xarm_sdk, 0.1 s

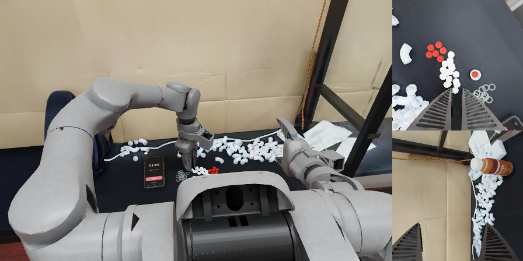R 430 -248 263, 93 0 -38, -38 1 -93, 119. L 563 31 25, 0 0 -100, -82 57 0, 17. Camera -186 49 856, 76 -5 -65, -8 -100 -3
right.set_servo_cartesian([430.5, -248.2, 262.6, -112.3, 0.3, -90.3])
right.set_gripper_position(842)
left.set_servo_cartesian([563.2, 30.9, 25.2, -179.8, -0.2, -124.7])
left.set_gripper_position(119)

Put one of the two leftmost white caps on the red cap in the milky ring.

left.set_servo_cartesian([566.2, 30.9, 22.4, -179.8, -0.1, -125.1])
left.set_gripper_position(128)
